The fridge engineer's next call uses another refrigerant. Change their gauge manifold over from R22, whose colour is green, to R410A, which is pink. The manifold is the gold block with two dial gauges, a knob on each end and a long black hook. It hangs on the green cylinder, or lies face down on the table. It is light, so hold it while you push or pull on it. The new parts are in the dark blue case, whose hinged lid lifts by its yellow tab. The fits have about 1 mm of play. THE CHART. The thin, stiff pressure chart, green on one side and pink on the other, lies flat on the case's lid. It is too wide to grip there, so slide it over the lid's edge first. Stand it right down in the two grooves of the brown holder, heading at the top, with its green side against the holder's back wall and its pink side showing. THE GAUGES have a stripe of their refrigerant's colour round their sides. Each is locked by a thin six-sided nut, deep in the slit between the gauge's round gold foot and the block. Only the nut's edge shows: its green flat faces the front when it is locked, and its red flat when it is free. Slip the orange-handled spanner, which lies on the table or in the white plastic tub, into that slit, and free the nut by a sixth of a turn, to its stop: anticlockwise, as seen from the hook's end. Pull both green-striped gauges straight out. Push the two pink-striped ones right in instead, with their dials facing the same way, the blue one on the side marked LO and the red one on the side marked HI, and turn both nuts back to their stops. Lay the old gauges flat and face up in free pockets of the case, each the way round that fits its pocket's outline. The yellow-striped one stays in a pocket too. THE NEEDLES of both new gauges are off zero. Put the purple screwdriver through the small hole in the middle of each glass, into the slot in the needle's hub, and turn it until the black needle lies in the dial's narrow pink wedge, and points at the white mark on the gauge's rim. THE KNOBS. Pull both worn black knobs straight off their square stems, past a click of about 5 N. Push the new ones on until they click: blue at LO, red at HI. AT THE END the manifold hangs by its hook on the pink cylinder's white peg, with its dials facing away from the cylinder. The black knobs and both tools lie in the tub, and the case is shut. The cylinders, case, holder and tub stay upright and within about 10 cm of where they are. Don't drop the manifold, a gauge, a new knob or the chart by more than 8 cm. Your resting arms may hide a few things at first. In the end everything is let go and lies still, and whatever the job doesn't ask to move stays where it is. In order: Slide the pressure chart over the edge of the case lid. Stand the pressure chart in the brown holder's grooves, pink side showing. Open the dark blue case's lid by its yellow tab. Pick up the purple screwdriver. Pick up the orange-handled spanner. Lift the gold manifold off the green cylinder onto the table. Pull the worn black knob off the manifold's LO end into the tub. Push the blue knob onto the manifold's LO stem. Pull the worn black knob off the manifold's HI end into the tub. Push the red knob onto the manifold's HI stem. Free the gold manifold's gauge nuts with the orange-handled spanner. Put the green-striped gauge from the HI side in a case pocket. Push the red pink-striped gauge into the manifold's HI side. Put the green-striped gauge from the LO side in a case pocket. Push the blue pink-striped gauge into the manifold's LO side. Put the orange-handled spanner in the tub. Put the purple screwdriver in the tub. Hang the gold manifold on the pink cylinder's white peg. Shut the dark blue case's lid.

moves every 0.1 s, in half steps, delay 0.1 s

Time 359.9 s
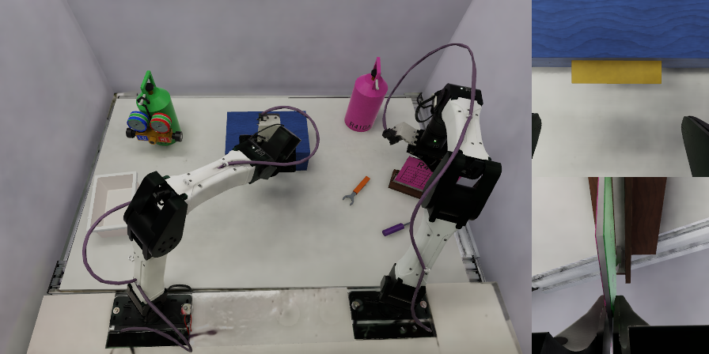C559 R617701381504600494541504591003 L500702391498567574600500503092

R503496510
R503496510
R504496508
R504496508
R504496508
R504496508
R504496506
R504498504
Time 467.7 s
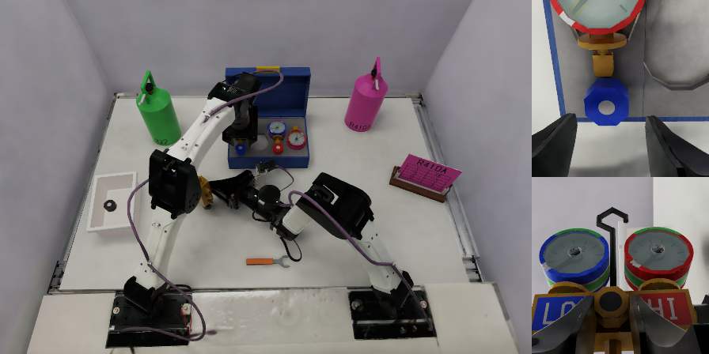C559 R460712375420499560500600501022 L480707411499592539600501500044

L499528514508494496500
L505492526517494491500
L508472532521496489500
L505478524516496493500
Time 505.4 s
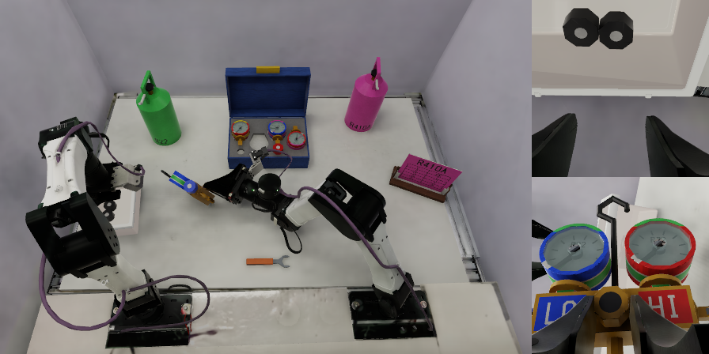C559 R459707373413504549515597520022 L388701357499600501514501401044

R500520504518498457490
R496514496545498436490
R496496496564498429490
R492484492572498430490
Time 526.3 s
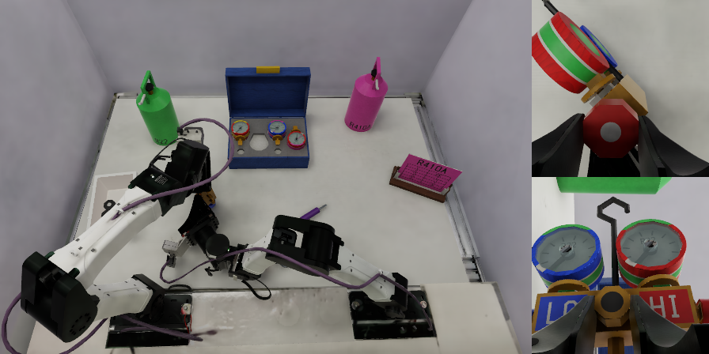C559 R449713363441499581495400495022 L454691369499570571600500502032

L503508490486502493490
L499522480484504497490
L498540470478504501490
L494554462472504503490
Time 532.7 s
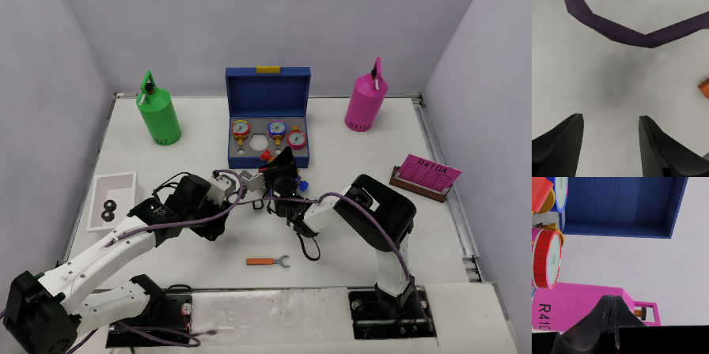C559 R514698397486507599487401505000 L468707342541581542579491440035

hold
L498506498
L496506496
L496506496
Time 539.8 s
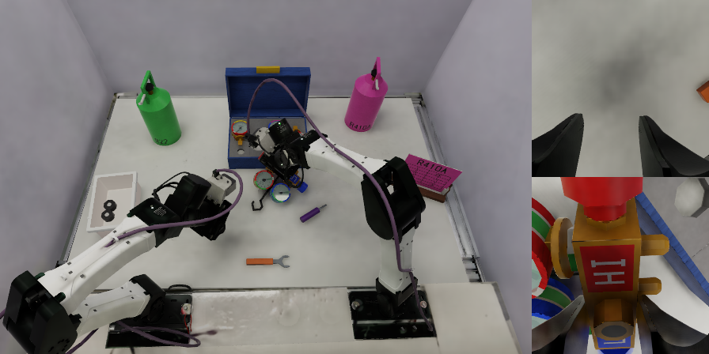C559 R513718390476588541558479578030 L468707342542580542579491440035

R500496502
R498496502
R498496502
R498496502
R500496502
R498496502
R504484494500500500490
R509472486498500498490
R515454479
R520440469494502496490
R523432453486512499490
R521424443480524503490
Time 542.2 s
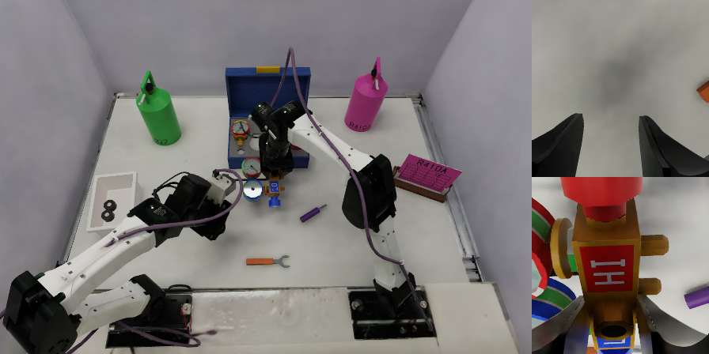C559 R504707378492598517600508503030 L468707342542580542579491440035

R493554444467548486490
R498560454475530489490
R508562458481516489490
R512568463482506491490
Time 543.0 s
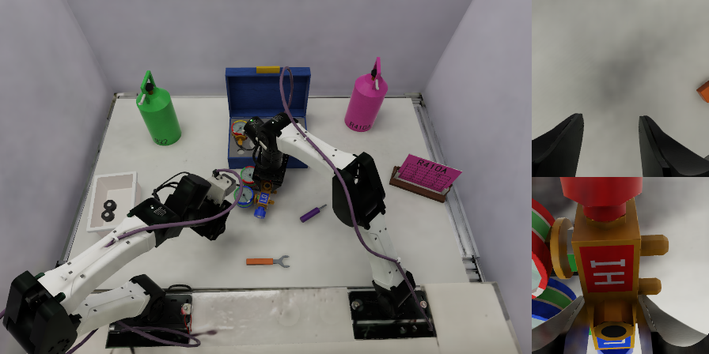C559 R500719376496599510597506476030 L468707342542580542579491440035

R522554457481498487490
R524544455481498487490
R524536455481498487490
R524532455481498487490
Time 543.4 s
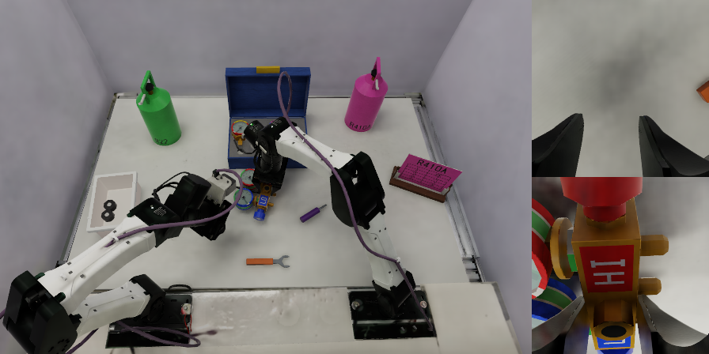C559 R500722376496599510597506476030 L468707342542580542579491440035

R527532453481498487490
R527532453481498487490
R527528453481498487518
R520514463485498489518
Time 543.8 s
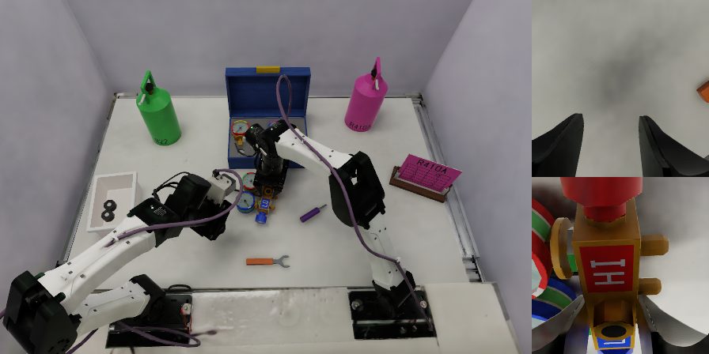C559 R501725373498600506597503476030 L468707342542580542579491440035

R515486473488498491517
R519468475491498489500
R519450479491500489500
R515436483492500492500
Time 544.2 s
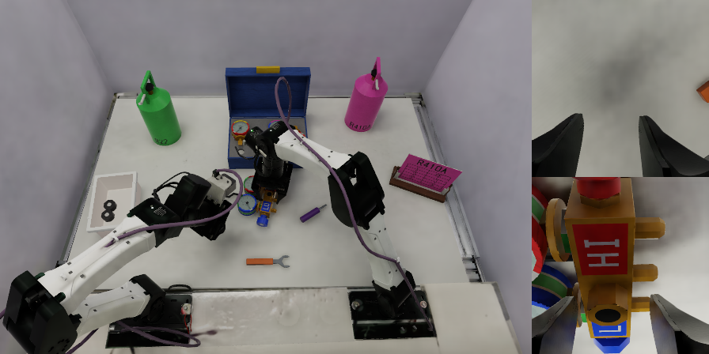C559 R502724370500600501597501477047 L468707342542580542579491440035

R507422490498500496500
R504418496500498498500
R506440494
R509466490498498494500
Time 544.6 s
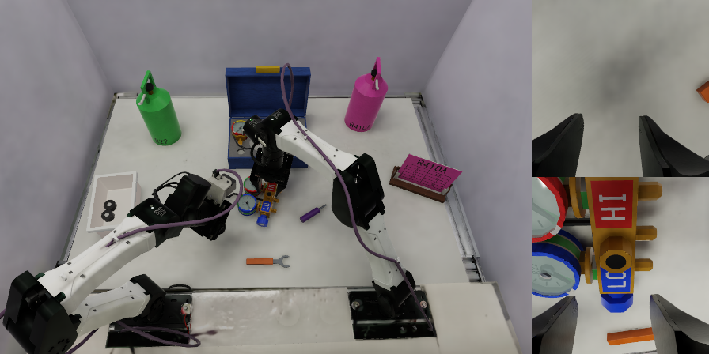C559 R501712371497600503597504476047 L468707342542580542579491440035

R517496485493498490500
R515504485493498490500
R513504491494500492500
R508506494496500494500
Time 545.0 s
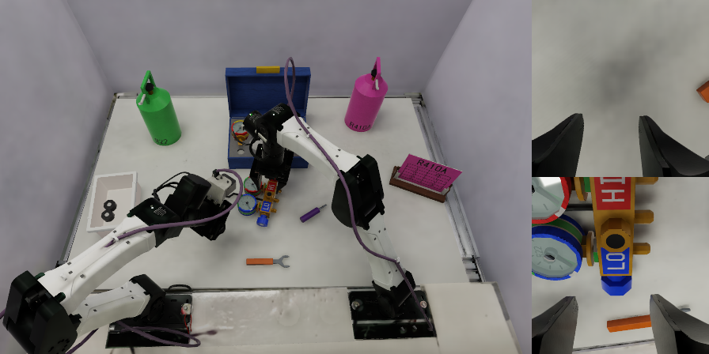C559 R501709370498600503597503477047 L468707342542580542579491440035

R508506496498500494500
R506504498
hold
hold
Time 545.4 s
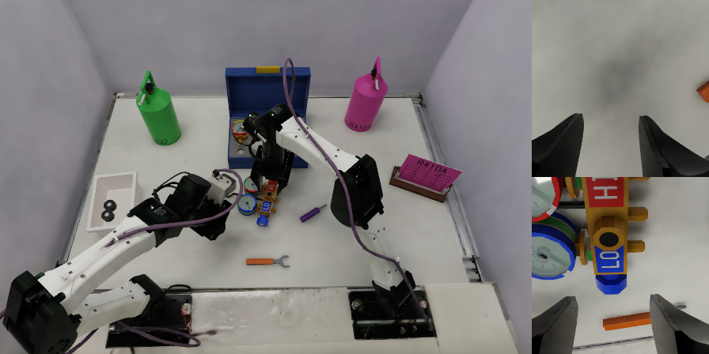C559 R502710369500600501597500477047 L468707342542580542579491440035

R502500504
R502502504
hold
hold
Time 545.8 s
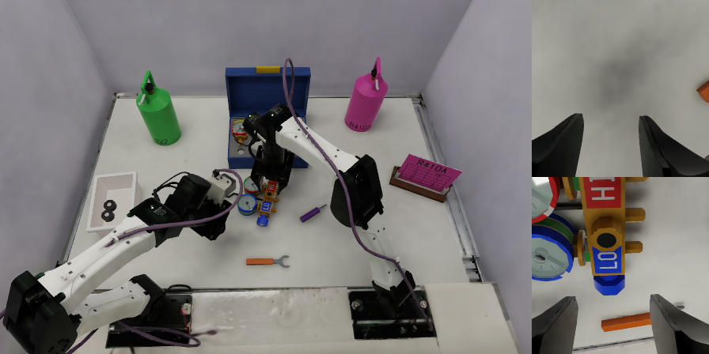C559 R502710370501600501597500477047 L468707342542580542579491440035

hold
hold
R490500505509486526495 L533502488509524488500
R479498511517474553495 L563502475515550477500
R485492511526464570500 L582510460522568471500
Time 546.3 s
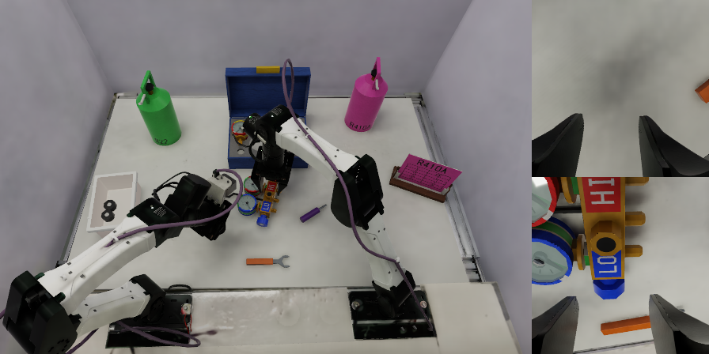C559 R503713368500600501598500479044 L470707342544579542577490437035

R479462525542460582500 L589516451526576469500
R476446541554458585500 L587518451528576469500
R472452539560454581500 L587514451530576468500
R472462533562452575500 L585512452532574466500
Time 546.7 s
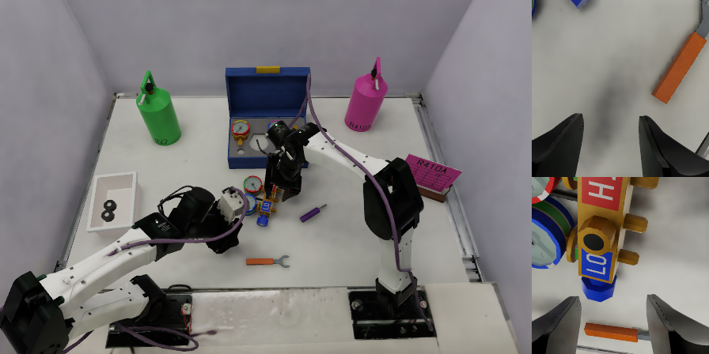C559 R506714367471595509595529493042 L480711334566570529551487415035

R474466529564450570500 L585510450534574464500
R476460531569450566500 L581516448534572466500
R478452531575450564500 L577520450532568468500
R481448527581450560500 L550518465521548477500
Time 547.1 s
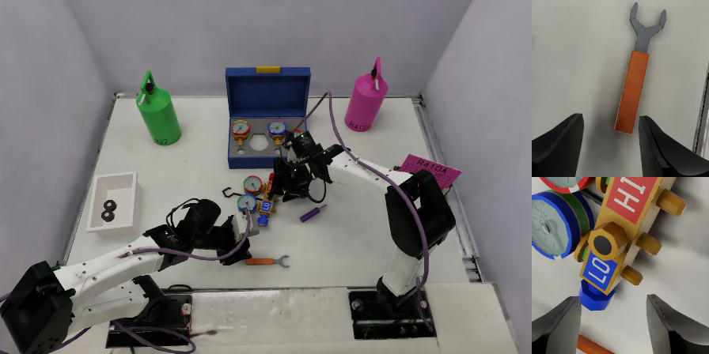C559 R507716367446582520584552518042 L491715326581557512519493402035

R483446523583450557500 L525512479513528487500
R485444523587452553500 L511502491508514492500
R485442521591452551500 L504502492506508494500
R489442517594452547500 L503504490502506496500
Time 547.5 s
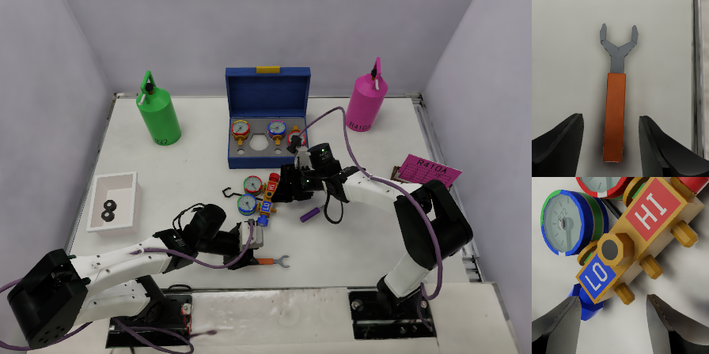C559 R508717368427562528567558547042 L495717324585552504506498400035

R491438516596454543500 L501506490502506498500
R493434514600454541500 L501506490500506498500
R495438510602456537500 L501508488500506498500
R498446504602458534500 L501506490
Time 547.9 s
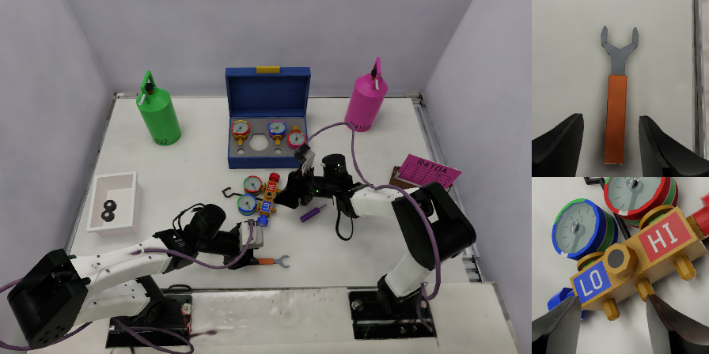C559 R509716369413539532548547574042 L495716324586551504506499400035

R502458498601460527500 L500506492
R506468498593466523500
R510474499589470519500
R508472496569478516500
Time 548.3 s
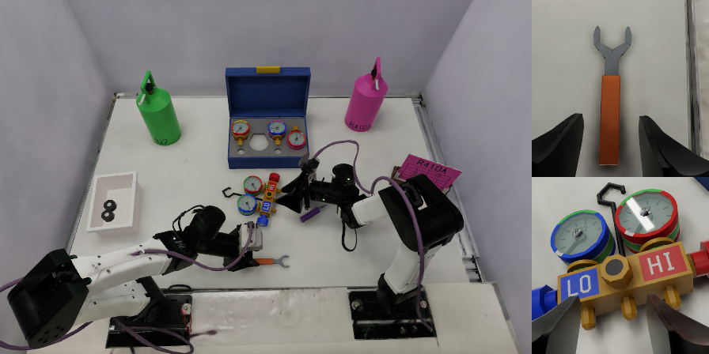C559 R509717370406519529533522592042 L495717323586550502503499400035

R504466494551482513500
R502458492538486510500
R502464492530490508500
R504474492522492505500
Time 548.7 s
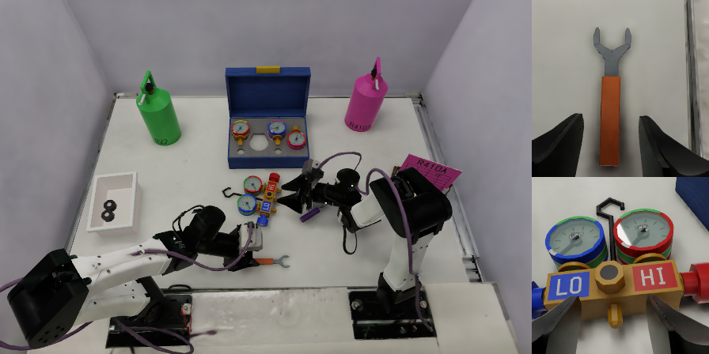C559 R510716370404511526527507596042 L495717323586550502503499400035

R505478490518494505500
R505484490514494503500
R504488492510496503500
R502490498506498502500
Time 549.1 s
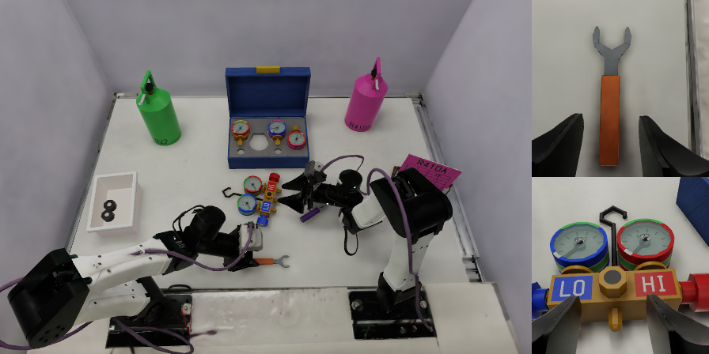C559 R510714369403508524524501597042 L495717323586550502503499400035

R500492500
R500494500
hold
hold
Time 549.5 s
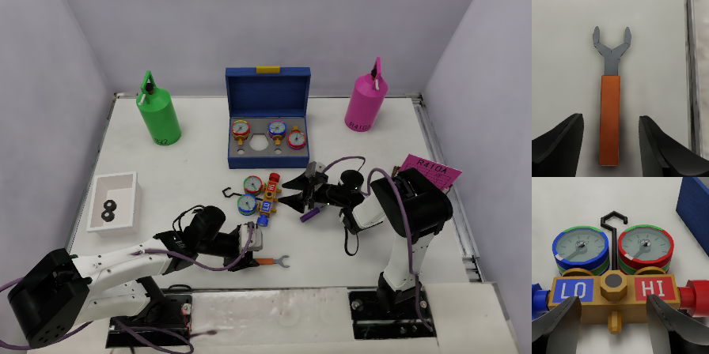C559 R510713369403506523523499597042 L495717323586550502503499400035

hold
hold
hold
hold
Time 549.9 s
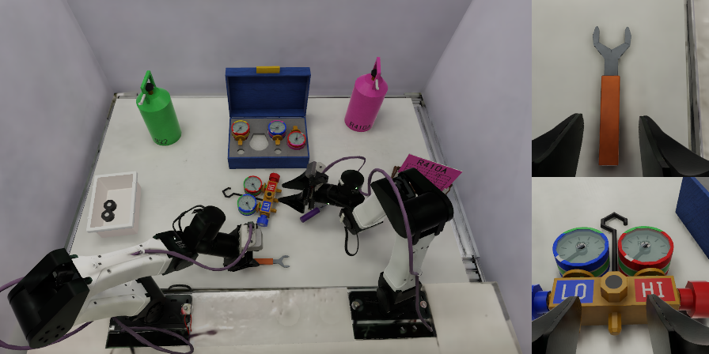C559 R510712369403506523523498597042 L495717323586550502503499400035

R500504502
R483512509498502500500
R469518514498504500500
R467520518
R463522520
R465516522
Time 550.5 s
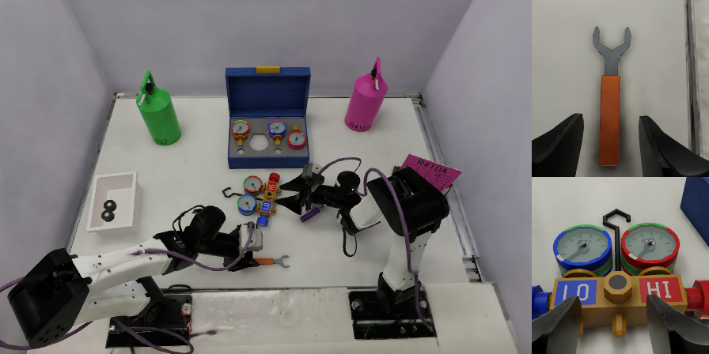C559 R508715369403507524524500597042 L495717323586550502503499400035

R469510522506502502500
R471508518506502502500
R475508519506500504500
R477508517506500504500
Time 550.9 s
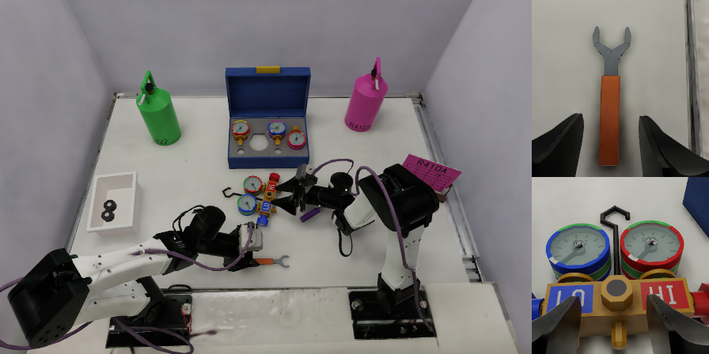C559 R505718370403508524524500597042 L495717323586550502503499400035

R477510517
R479510513
R481504513504500502500
R485502511
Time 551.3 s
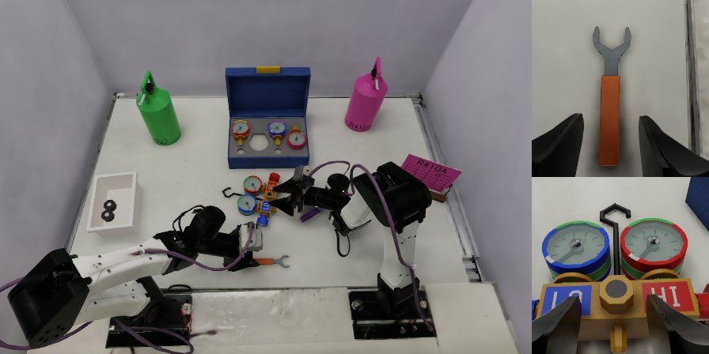C559 R503720370403508524524500597042 L495717323586550502503499400035

R487498511
R487498511
R487498511
R487498511
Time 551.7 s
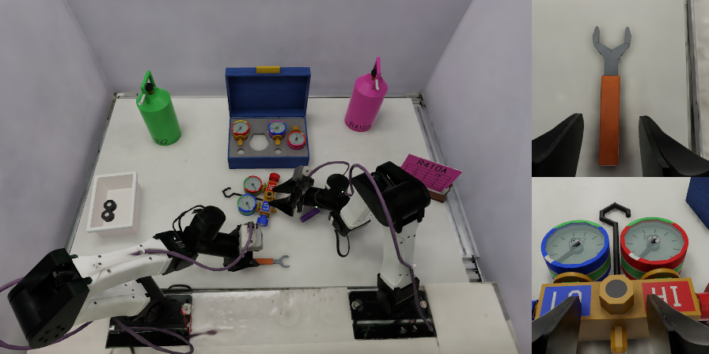C559 R503720370403508524524500597042 L495717323586550502503499400035

R489500509
R494502506
R498500502500500500460
R498498502500498500460
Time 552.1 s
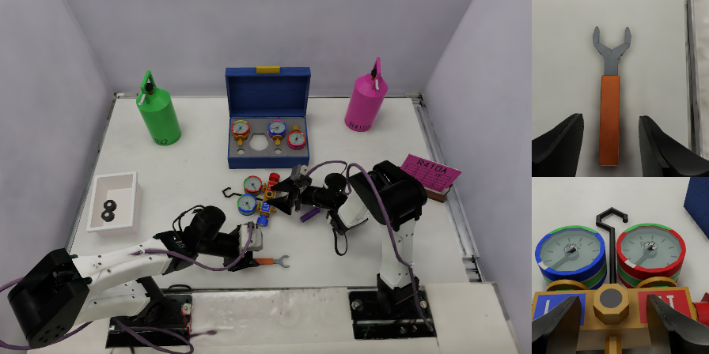C559 R502720371403507524524499597036 L495717323586550502503499400035

R498498500500498500471
R500498502500500500479
R500498502500500500479
R500498502500500500479
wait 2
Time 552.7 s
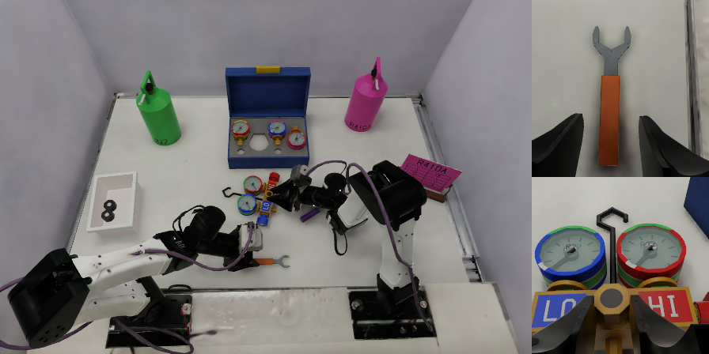C559 R502720372403507524524499597022 L495717323586550502503499400035

hold
hold
R502480498494500498490 L498500500
R504462494490500495490
R502448496492500496490
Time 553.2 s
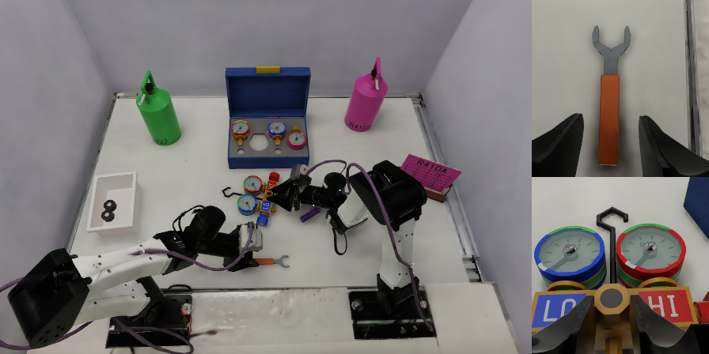C559 R502720372403508524524501597022 L495717323586551502503499400035

R502442496498500500490
R500444500
R498448504508500504490
R498446506512500507490
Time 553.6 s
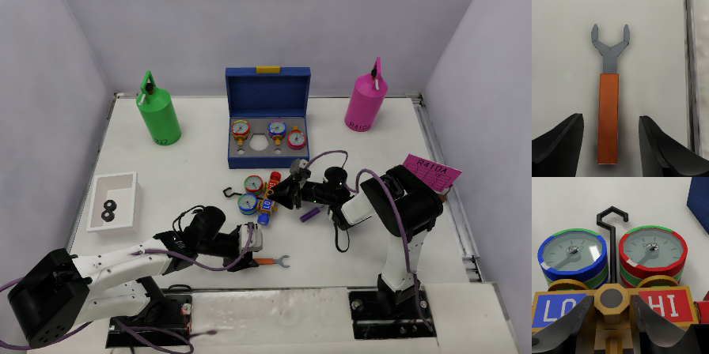C559 R502717371404513524525506597022 L495718322586551502503498400035

R496436508516500509490
R495432510519498511490
R493430510519498511490
R493428510519498511490
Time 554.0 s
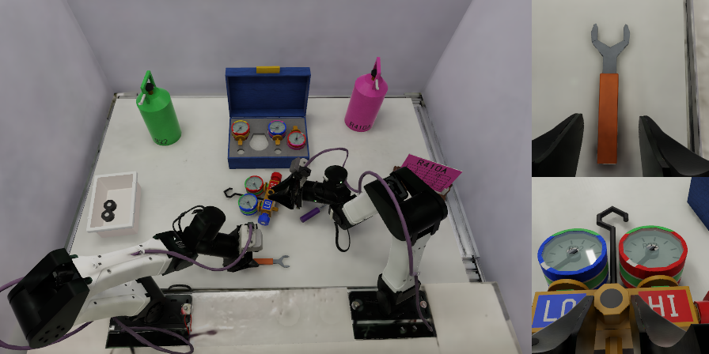C559 R502715371404513524525507596022 L495718322586551502503498400035

R496432508519498511490
R496438508518498509490
R496444506518498509490
R496448506518498509490
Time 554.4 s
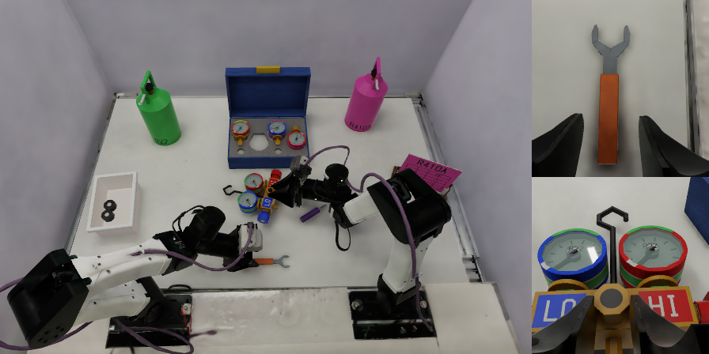C559 R502713371404513524525506597022 L495717322586551502503499400035

R496448506518498509490
R496448508518498509490
R496452508518498509490
R496462506514498509490
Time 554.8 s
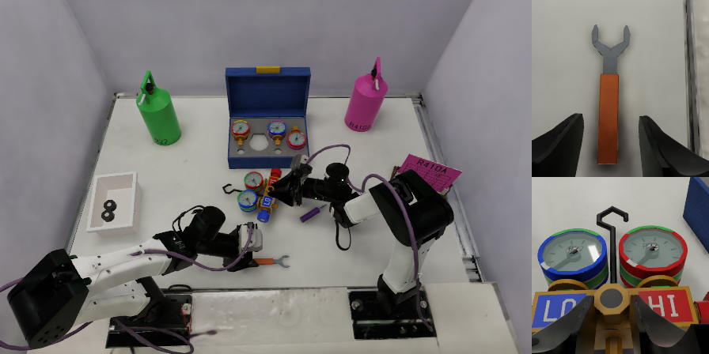C559 R502710371404511525525504597022 L495717322586551502503499400035

R498478504510498505490
R498492500
hold
hold
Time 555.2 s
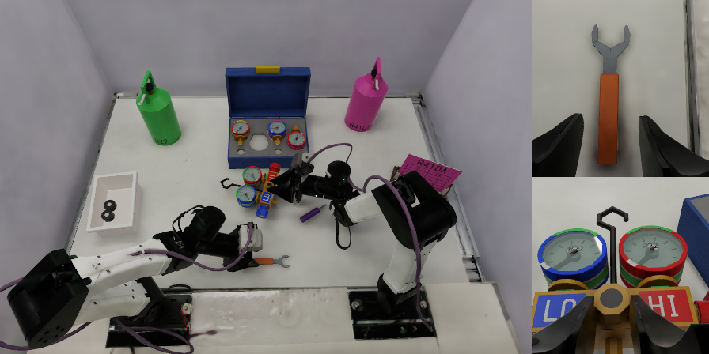C559 R502707372403508525525500597022 L495717322586551502503499400035

hold
hold
L514514509506502496500
L527524515508502492500
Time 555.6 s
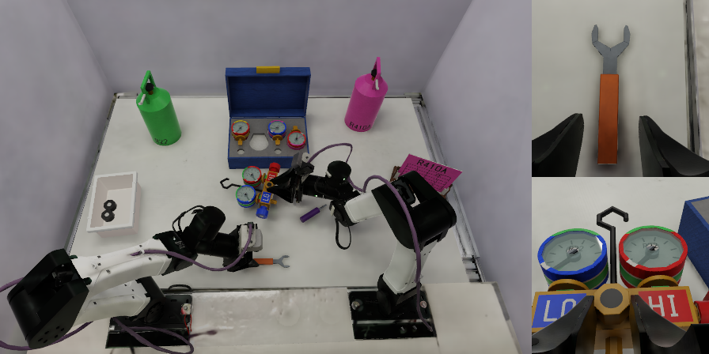C559 R501707372403507524524500597022 L495717322586551502503499400035

L529524518509502490500
L529520518511502491500
L529506518511502489500
L527504515511502491500
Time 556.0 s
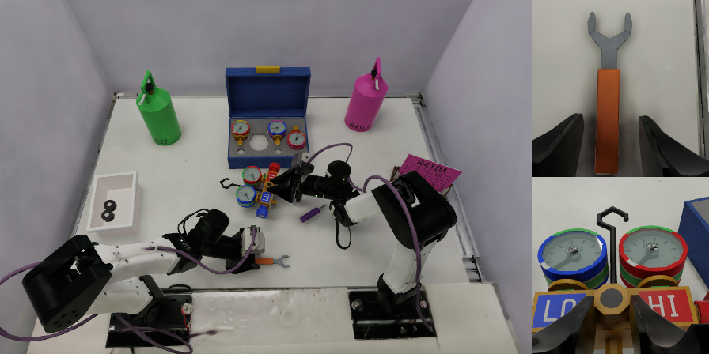C559 R501707372403507524524500597022 L496724323586552501503498400035

L522510509506500494500
L518510507506500494500
L516508507504500496500
L514510507
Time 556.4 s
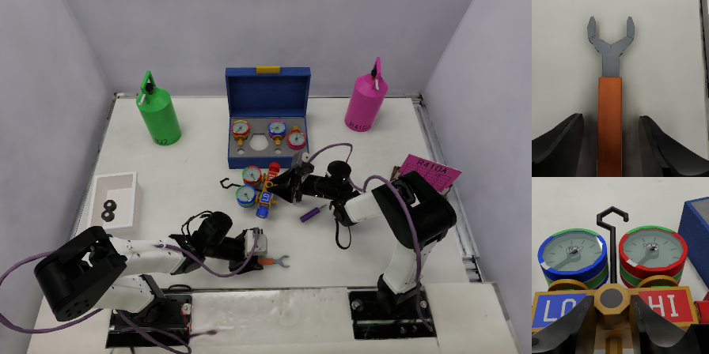C559 R501707372403507524524500597022 L498727323586551501502499400035

L514506507
L510504505504500496500
L506502502502500498500
L506500502
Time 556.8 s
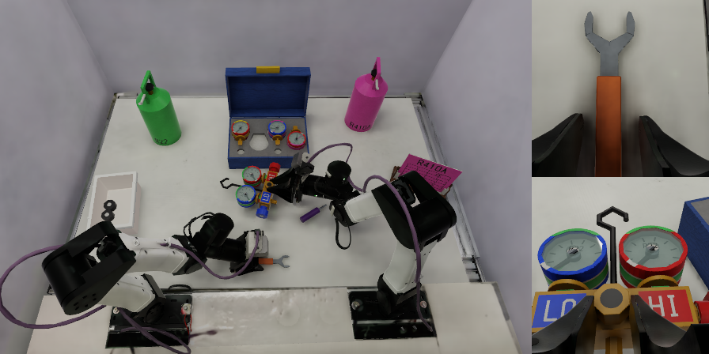C559 R501707372403507524524500597022 L498729323586551501501499400035

L506498502
L506498502
L506498502
L506498502
L506498502
L506498502502500498466
L506498504502498498466
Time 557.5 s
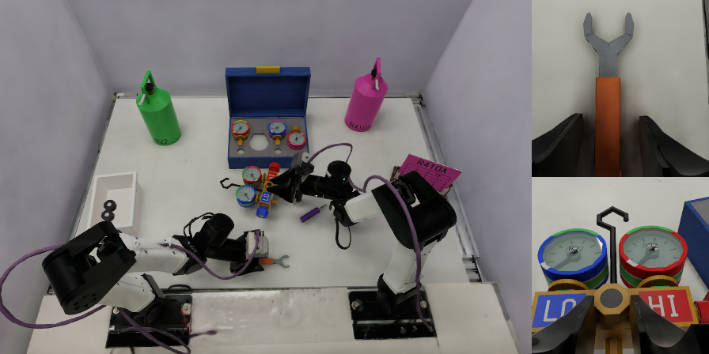C559 R501707372403507524524500597022 L499729323586551500501499400028

L504498504500498498478
L502500502500498500486
L502500502500498500486
L500500502500500500486
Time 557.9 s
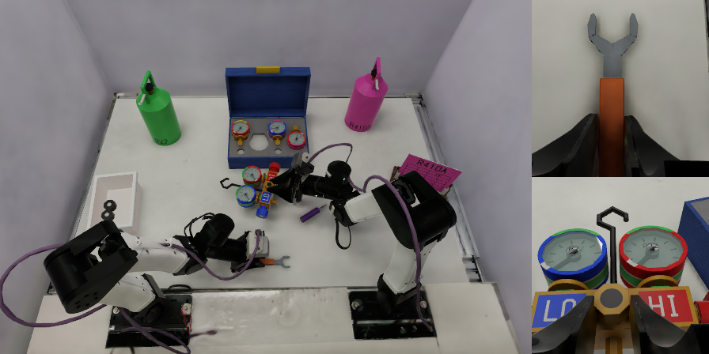C559 R501707372403507524524500597022 L499729323586551501501500400016

hold
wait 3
L492478492494500506490
L483454485489498509490
L452424469479488511490
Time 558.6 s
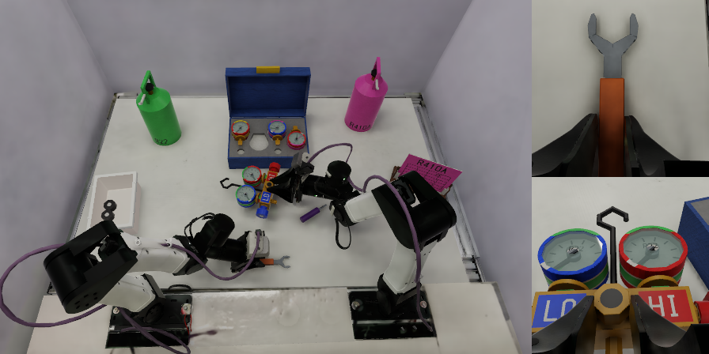C559 R501706372403507524524500597022 L499728323586552501502499400016

L426402460474476509490
L410416463457460510490
L403442475443448515490
L410466489431440520490
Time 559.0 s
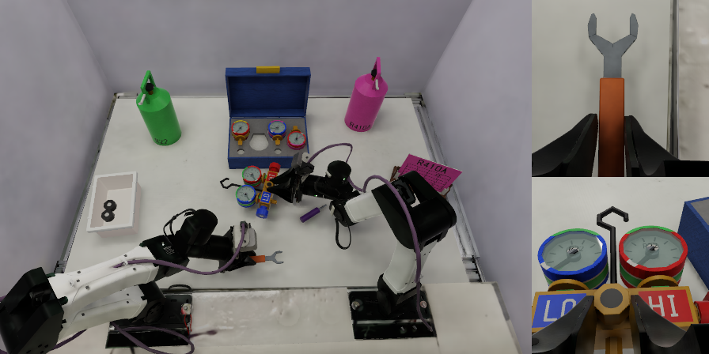C559 R501706372403507524524500597022 L492710320588547507511493401016

L416472496427436520490
L424466498429436516490
L430458502433436512490
L436450505438436507490
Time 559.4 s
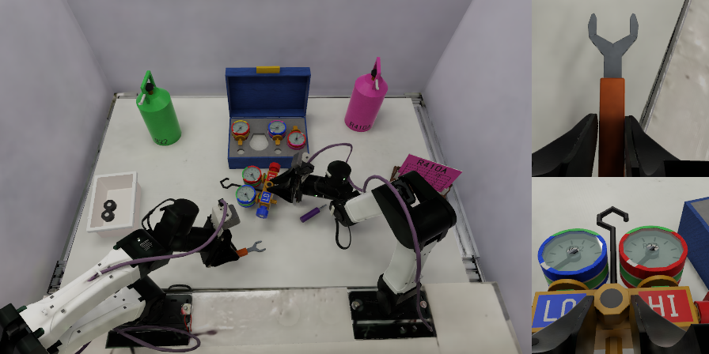C559 R501706372403507524524500597022 L481704322581556517542467415016

L440448505438436507490
L442450507440436505490
L444448507440436505490
L447450509442434501490
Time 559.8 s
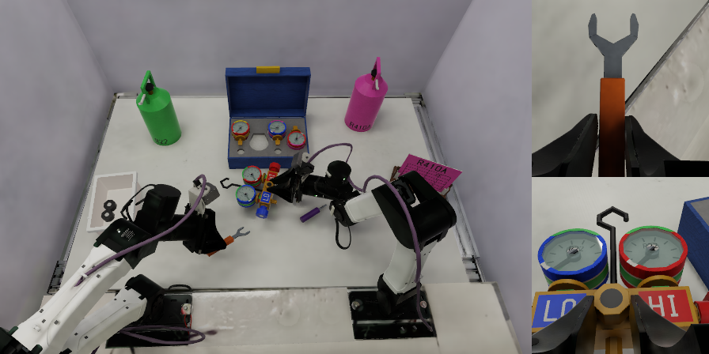C559 R501706372403507524524500597022 L472695327573562528565449443016

L449454509442434497490
L452454507444434491490
L452450507449432487490
R502500502 L454448508449432483490
